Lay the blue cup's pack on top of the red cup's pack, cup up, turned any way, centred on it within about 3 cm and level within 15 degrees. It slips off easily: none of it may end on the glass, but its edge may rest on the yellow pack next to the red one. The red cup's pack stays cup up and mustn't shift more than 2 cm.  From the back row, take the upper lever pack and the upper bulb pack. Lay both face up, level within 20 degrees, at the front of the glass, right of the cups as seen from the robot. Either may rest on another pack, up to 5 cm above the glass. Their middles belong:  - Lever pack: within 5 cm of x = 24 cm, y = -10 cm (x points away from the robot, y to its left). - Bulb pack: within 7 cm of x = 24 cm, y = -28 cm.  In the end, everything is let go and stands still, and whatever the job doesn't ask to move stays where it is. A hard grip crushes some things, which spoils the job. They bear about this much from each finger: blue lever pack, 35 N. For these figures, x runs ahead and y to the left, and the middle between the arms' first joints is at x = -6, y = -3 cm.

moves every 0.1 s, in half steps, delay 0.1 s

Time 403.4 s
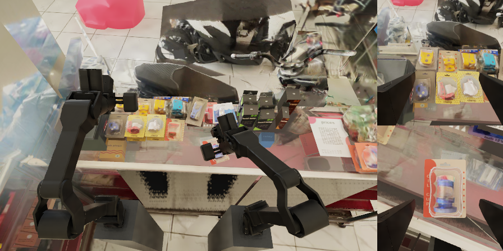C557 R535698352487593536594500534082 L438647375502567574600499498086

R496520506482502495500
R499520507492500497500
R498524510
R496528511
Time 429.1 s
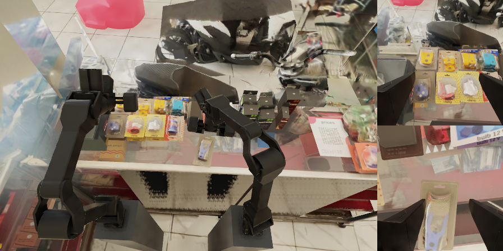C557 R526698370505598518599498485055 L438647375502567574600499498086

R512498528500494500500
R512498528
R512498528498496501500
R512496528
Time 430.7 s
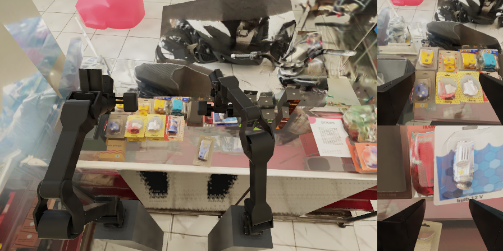C557 R536698392502599514600499495055 L438647375502567574600499498086

R510496524500496500500
R507498521
R505496517
R508498514500498500500
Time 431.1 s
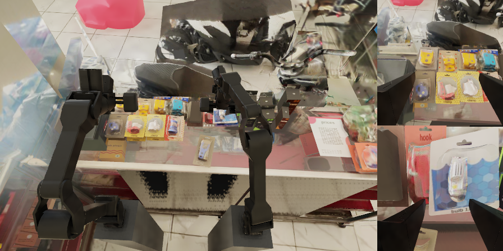C557 R538698396501599514600499497055 L438647375502567574600499498086

R506498515
R506498513
R504498509
R504498509500498500500
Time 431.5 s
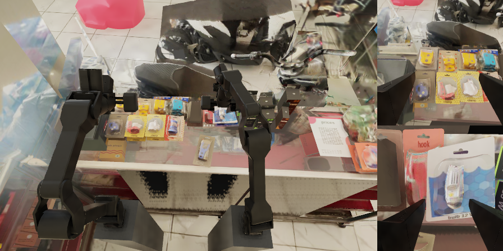C557 R539698399501599514600499497055 L438647375502567574600499498086

R502498510
R504498509
R501498508500498500500
R503500507
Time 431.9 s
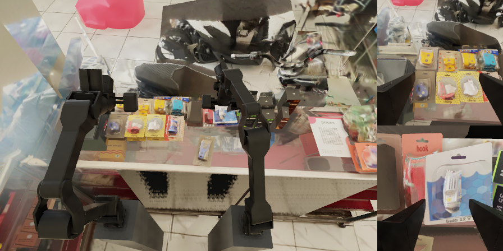C557 R540698400501599514600499498055 L438647375502567574600499498086

R504498509
R504498509
R501498508500498500500
R504498509
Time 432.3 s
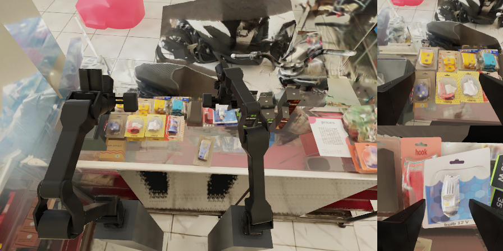C557 R541698402501599514600499499055 L438647375502567574600499498086

R502498510
R503498507498498501500
R503498507
R502498504
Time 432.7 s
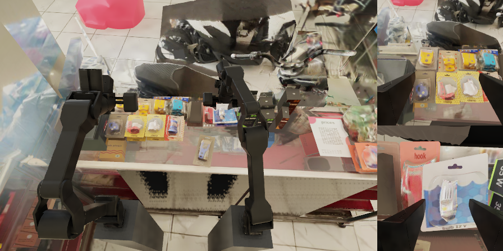C557 R541698404500599513600500500055 L438647375502567574600499498086

hold
hold
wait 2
R500504500502500499495
R501506502502500499495
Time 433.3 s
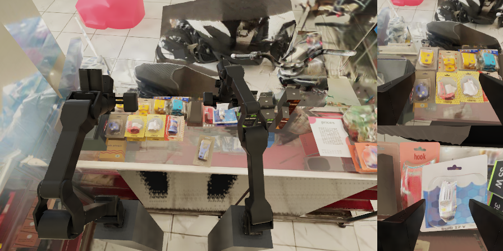C557 R542698404500599513600500500054 L438647375502567574600499498086

R503508503499500498494
R503506503500500500494
R503506501500500500494
R502508499
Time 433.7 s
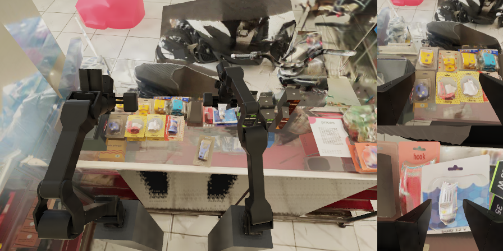C557 R542699404500599513600500500041 L438647375502567574600499498086

R501506502
R501508502
R501508502
R501506502
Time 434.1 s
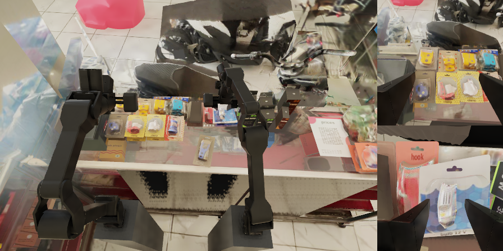C557 R542701404500599513600500500044 L438647375502567574600499498086

R501508502
R501508502
R501510502
R501508502
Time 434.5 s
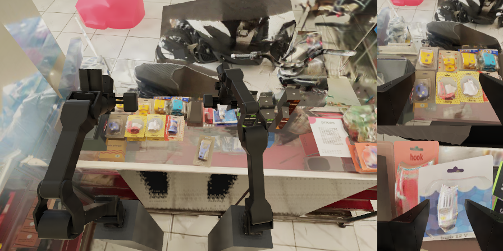C557 R542702405500599513600500500044 L438647375502567574600499498086

R502508499
R502508499
R500506500
R498506501
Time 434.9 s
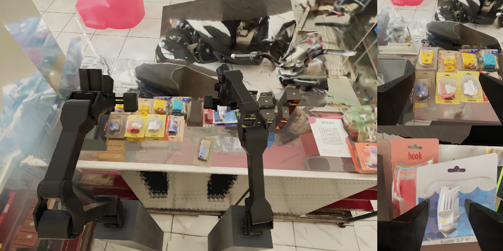C557 R542704405500599513600500500044 L438647375502567574600499498086

R501506502
R500508500
R500500500
R500500500
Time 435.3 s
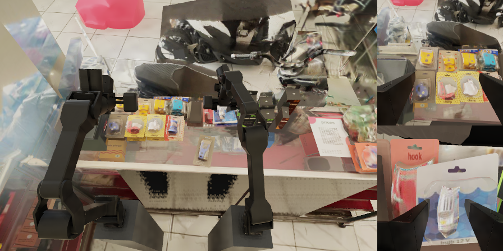C557 R542704405500599513600500500044 L438647375502567574600499498086

hold
hold
R500502500500500500495
R500502500500500500495
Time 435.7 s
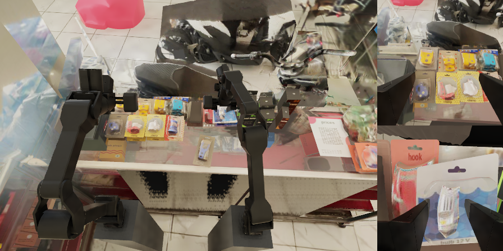C557 R542704405500599513600500500043 L438647375502567574600499498086

R500502500500500500494
R500502500500500500494
R499502498500500500495
R499500498500500500494
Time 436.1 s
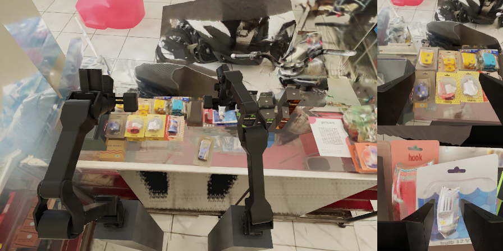C557 R542704405500599514600500500030 L438647375502567574600499498086

R500502500500500500494
R502500499500500500495
R502500499500500500494
R500500500500500500495
